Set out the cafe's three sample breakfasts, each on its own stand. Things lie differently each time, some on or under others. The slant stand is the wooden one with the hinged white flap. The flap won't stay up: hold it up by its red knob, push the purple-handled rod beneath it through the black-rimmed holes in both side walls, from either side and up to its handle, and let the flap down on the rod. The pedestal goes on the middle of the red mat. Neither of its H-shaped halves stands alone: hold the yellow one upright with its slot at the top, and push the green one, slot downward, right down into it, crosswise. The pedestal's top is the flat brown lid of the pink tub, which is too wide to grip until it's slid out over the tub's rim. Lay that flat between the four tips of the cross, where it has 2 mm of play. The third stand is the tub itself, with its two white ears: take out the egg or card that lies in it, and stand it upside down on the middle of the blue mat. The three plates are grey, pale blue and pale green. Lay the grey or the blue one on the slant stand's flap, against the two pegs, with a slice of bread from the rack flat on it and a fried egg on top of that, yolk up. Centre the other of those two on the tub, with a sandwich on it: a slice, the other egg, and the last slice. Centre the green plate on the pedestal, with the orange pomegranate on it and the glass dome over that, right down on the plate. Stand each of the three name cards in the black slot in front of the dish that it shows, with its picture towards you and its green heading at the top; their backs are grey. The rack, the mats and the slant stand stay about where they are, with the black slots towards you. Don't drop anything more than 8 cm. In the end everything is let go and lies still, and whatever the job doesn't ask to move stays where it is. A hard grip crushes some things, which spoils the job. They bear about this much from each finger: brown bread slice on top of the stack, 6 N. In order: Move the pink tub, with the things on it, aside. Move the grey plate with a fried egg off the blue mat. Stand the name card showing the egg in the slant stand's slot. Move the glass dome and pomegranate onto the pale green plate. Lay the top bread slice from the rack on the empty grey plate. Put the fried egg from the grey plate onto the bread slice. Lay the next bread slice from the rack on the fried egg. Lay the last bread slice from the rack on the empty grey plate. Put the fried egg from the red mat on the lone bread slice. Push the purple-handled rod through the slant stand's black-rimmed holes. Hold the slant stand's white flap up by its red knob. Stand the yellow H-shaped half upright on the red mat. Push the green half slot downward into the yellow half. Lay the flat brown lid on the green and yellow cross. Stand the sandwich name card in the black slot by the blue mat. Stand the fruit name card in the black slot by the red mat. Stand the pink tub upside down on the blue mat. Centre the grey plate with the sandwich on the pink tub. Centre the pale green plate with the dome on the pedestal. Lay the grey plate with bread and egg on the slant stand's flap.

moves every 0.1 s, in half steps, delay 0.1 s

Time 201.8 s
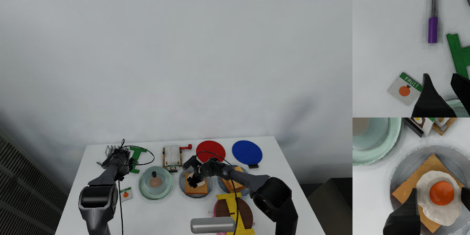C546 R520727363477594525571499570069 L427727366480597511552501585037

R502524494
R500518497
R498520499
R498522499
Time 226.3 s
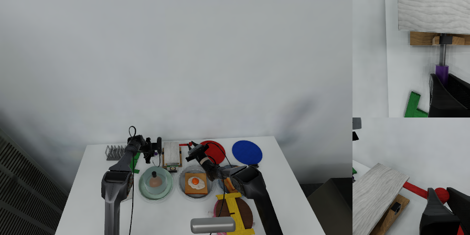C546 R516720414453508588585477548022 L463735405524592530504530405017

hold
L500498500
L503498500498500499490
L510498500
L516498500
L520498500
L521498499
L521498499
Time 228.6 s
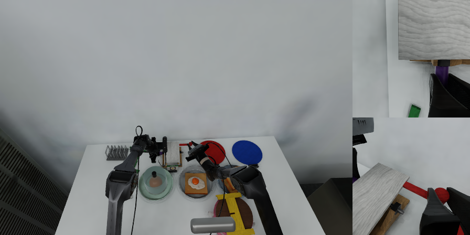C546 R516720414453508588585477547022 L470735406524592530505530405017

R502504504496500499500 L501498498501500498517
R502508507491500498500 L501498498501500498517
R503512510486500499500 L501500498501500498513
R503514510484500498500 L498500496
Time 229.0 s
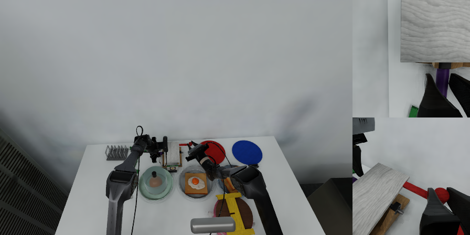C546 R516720414453510588585478548022 L471734406524592531506530405032

R504514511484500498500 L494502495
R504514511484500498500 L492504494
R503514510484500498500 L492504497
R503514510486500499500 L494502498
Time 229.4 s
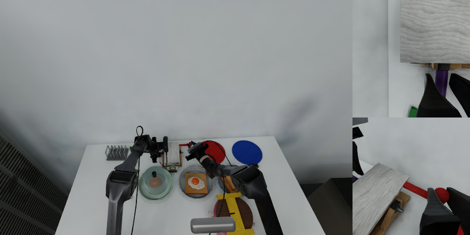C546 R516722416453518587585481550022 L472734406525592531506530405032

R504510508491500498500
R503506505
R505502504498500499514
R505502504498502499513
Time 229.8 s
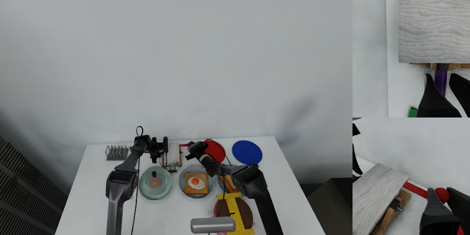C546 R516724416453522586585483551024 L472734405525592531505530405032

R506502502498502499508
R508502503
R509502505
R508500503
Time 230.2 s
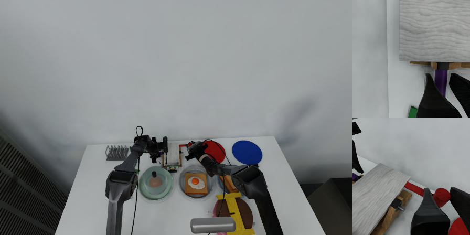C546 R515724416453522585584483551034 L471734405525592531505530405032

R508500503
R506498505
R506498505
R505498504
hold
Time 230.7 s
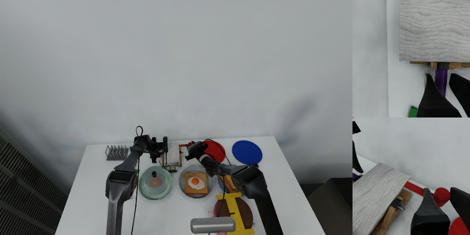C546 R515724416453523585584483551034 L471734405525592531505530405032

R509482489 L495480493
R517466475 L491460485
R532448462497502498511 L502440471
R544444453494504495511 L515430458496502499500
R557450450488506493520 L536442447492502497500
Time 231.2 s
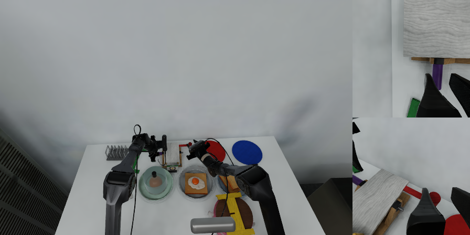C546 R518716412453523585585483551042 L471727404525591532506532405032

R562460450483508489515 L553456442489500494500
R565472452481508488508 L564470438489500494500
R567478450480510487509 L568476439489500494505
R568482449480510487508 L568478439489500494505
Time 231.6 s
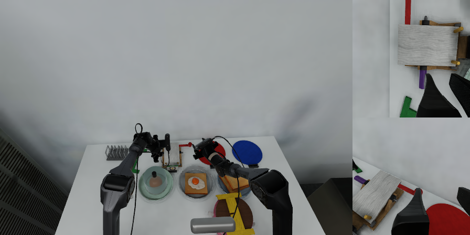C546 R527706405458530586586483548061 L478718396528591530507529405033

R568482449480510490500 L565478439489500494500
R569484447482510491508 L566478438488500493500
R569484447482510491508 L568478436488500493500
R567484446482508491500 L566478438488498493500
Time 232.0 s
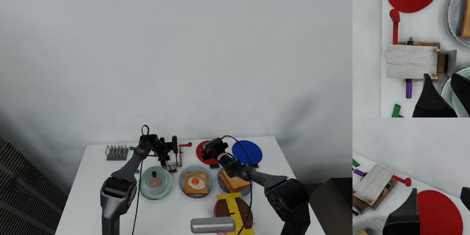C546 R538700397465540585588484544072 L488714387531591526507525404036

R567484446482510494508 L569480437488498493500
R569486445482510494508 L569480437488498493500
R567488446482510494500 L568482436489500494500
R569488447484510495508 L568482436489500494500
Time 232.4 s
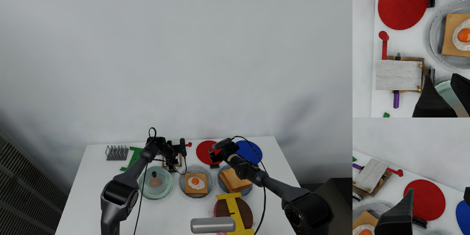C546 R549694389471547583590485540081 L499709378534591523509521403036

R569488445482510496508 L569482435489500494500
R567488446484512498500 L568482436488498493500
R569488445484512498508 L566484435488498493505
R569490445486514499507 L566484435489498494505
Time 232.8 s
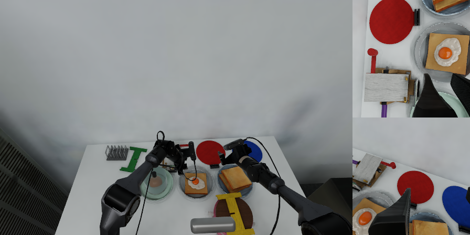C546 R560689381476553582592487536090 L510706369538591520510517402038

R569490445484514500500 L566484438489500494500
R569492445484514500505 L566486438489500494500
R569492445484514500505 L565486439489500494500
R566492445486514502500 L565482439491498493500
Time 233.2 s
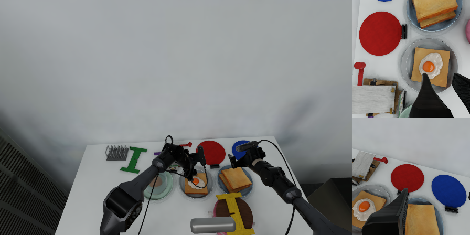C546 R572684372483557580595490528098 L520703360541590516510513401041

R566492445486516502500 L568482439491498493500
R567492443486518502500 L571480439491498493500
R567494443486518502500 L571480441492500494500
R567494443486520502500 L572480444492500494500
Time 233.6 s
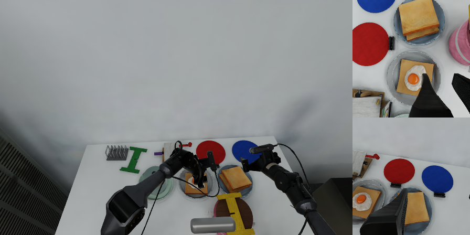C546 R583680363490561579598492519099 L531701350544589512512508401041

R565492446486522505500 L569484445492498494500
R561492451489520504500 L563492448491498495500
R544494466492514504500 L547502463494500498500
R534498473492512504500 L541508471496500499500
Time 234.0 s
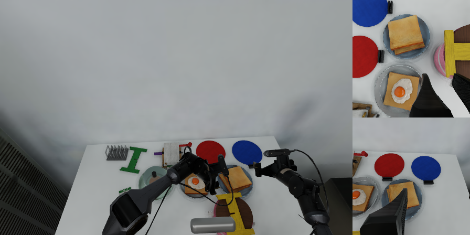C546 R594677355498565576600496506099 L541697341548587509512504401041

R530500478490512503500 L537510476
R530502478492512501500 L538508477496498499500
R525502481493510502500 L535508481
R522504484493508502500 L530508488
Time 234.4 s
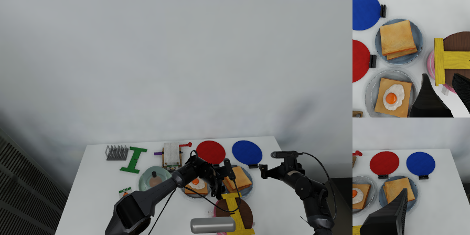C546 R599676351502568574600497500099 L547697336549587507512501401041

R520504488493508502500 L526508490
R516502490496506502500 L523508493500500500500
R515502491496506502500 L523508493
R515502491496504502500 L523508493501500498500
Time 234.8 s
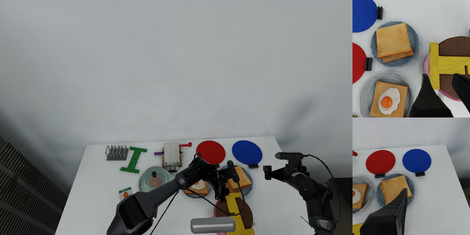C546 R602676348504569572600498495099 L549697334549587506513500401041

R512502491496504502500 L522508492
R507502495 L518508496
R502504497 L513508500
R503504500 L509508502
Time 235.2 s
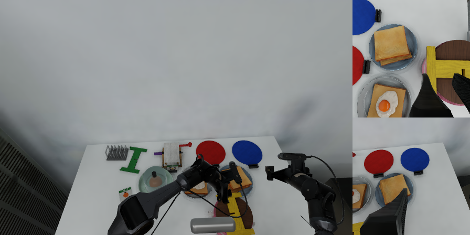C546 R603676347505570571600499493099 L551697333550586506513500401041

R503504500 L508508503
R502504501 L508508503
R502504501 L509508502
R502504501 L507506501
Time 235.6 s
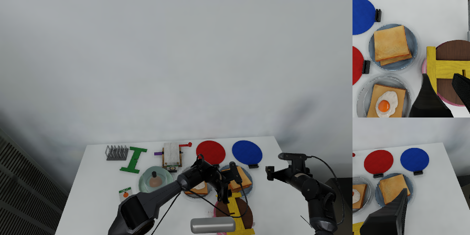C546 R604676347505570571600499493099 L552697333550586506513500401041

R502504501 L504504501
hold
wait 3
L508518499498500499500
L514534498
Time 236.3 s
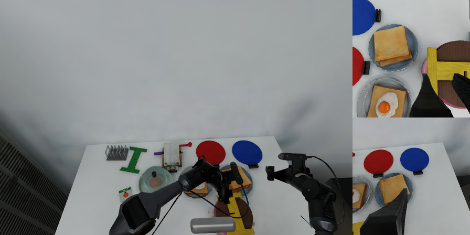C546 R604676347505570571600499493099 L553698333550586507513501401041

L515540497497502500500
L512542494
L511538493
L509532492
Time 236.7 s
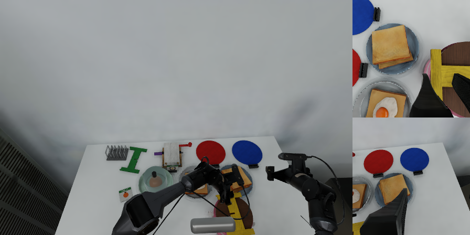C546 R604676347505570571600499493099 L555703334550586507513500401041

L506526492
L505520494
L505520494
L505522494
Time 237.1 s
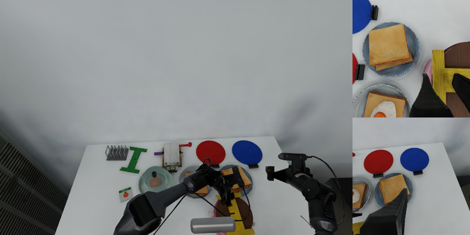C546 R604676347505570571600499493099 L556707334550586507513500401041

L503522492
L503520492
L501514493
L499510492
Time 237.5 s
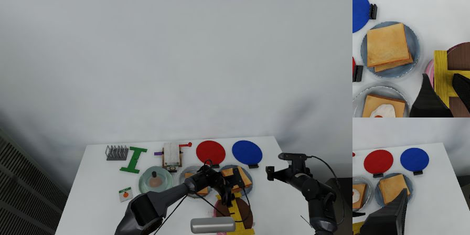C546 R604676347505570571600499493099 L557709334550586507513500401041

L499508492
L499508492
L499508492
L498508493
L498508493
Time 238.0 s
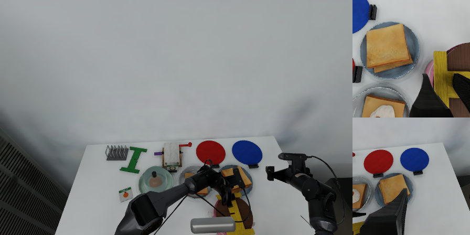C546 R604676347505570571600499493099 L557709334551586507513500401041

L497506495
L497506495
L497506495
L495506496
L495506496
L495506496
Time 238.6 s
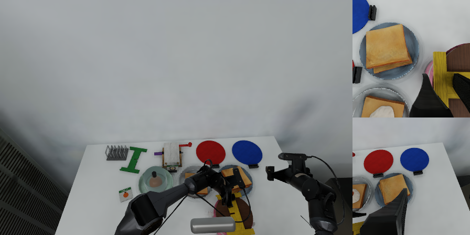C546 R604676347505570571600499493099 L558709334551586507513500401041

L497506498
L497504498
L497504498
L497504498
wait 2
L498502499500502500460
L498502499500502500460
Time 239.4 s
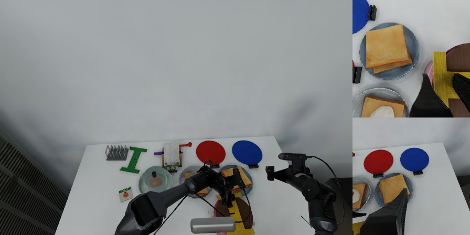C546 R604676347505570571600499493099 L558709333551586506513499401034

L498502506502500501474
L497502510502498501493
L496502512
L496502512
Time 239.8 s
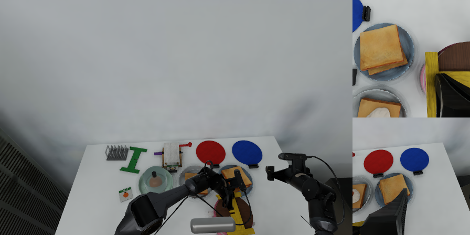C546 R604676347505570571600499493099 L558709331551586504510499401000

L497502510
L497490510
L497478510
L495452509
L499424507
L506428502
L513440500502498491500
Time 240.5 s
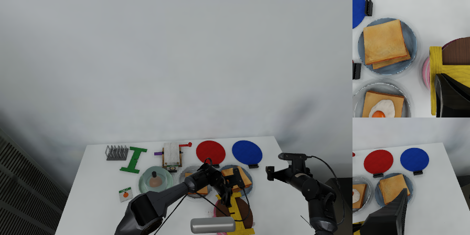C546 R604676347505570571600499493099 L555707333547588504511499401000

L514456498503498490500
L514460498503500490500
L516462500503500490500
L516460500503500490500
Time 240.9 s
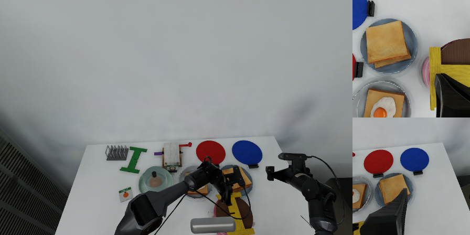C546 R604676347505570571600499493099 L555705333546589504511498401000

L514466498505500491500
L509476495502500494500
L507482495
L507488495
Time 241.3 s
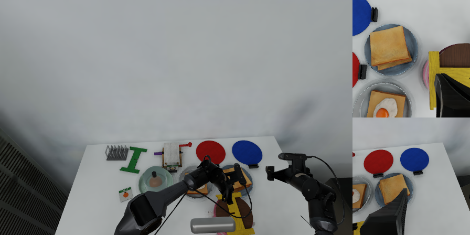C546 R604676347505570571600499493099 L556702334549587505512499401000

L505494497
L502498497
hold
hold
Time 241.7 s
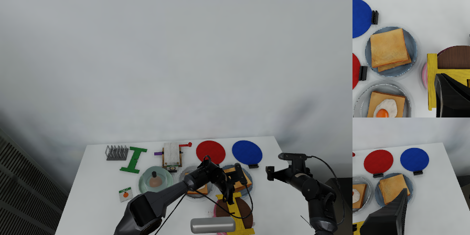C546 R604676347505570571600499493099 L557701333549587505511500401000

hold
L510492500500500500540
L517484501500500500540
L516486500500500500531
L506506499498500503512
L499520502498500506500
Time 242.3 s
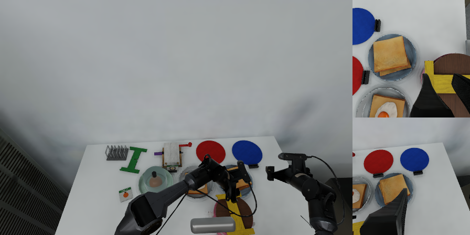C546 R604676347505570571600499493099 L560695333552585506512500401041

L496522502499500507500
L496520502
L498518503
L498516503
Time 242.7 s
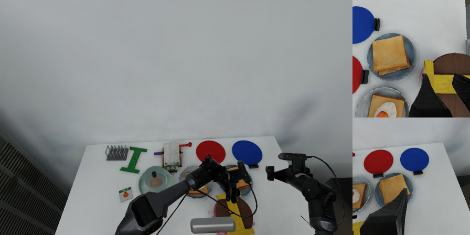C546 R604676347505570571600499493099 L560696333551586506512499401042

L499510502
L499504502
hold
hold
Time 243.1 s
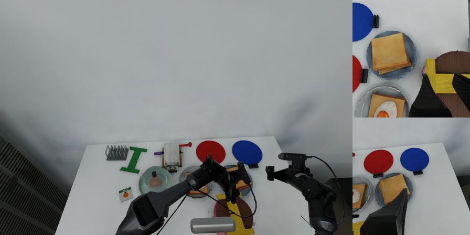C546 R604676347505570571600499493099 L559698333550587506512500401042

hold
L507520501
L513534500
L514540501500502497500
L513542503
L512536501
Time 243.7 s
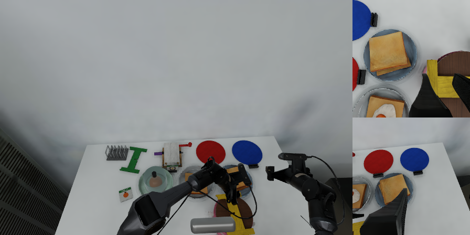C546 R604676347505570571600499493099 L560702333549587505512499401042

L512528501
L512522501
L510516500
L508516499
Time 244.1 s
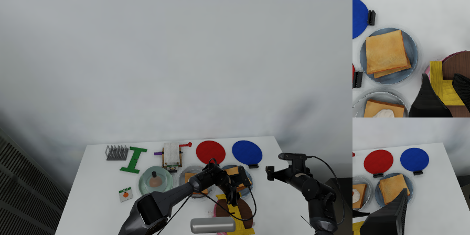C546 R604676347505570571600499493099 L562707334550587505512500401042

L508518499
L510520500
L508516499
L507512498
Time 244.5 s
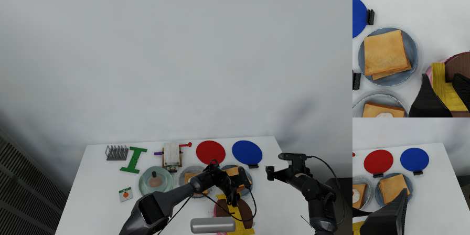C546 R604676347505570571600499493099 L562709334550587505512500401042

L505506497
L504504498
L504504498
L504504498
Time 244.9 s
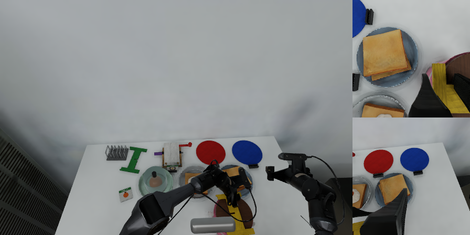C546 R604676347505570571600499493099 L563710334550587505511500401042

hold
hold
hold
hold
